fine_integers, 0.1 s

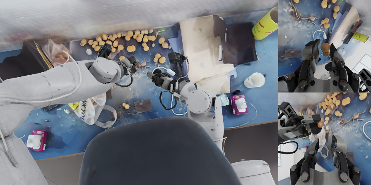R 395 -88 216, 64 58 -50, 4 -68 -73, 30. L 459 -27 200, 36 -50 -79, 44 -65 62, 22. Camera 184 -1 1009, 18 -3 -98, -16 -99 0
39544,-8768,21641,-21943,2994,-8189,3019,45870,-2749,19960,23850,7306,2755,2164

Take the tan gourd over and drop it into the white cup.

39548,-8771,21645,-21931,3008,-8181,2942,44331,-5171,19395,23656,7058,2280,1856
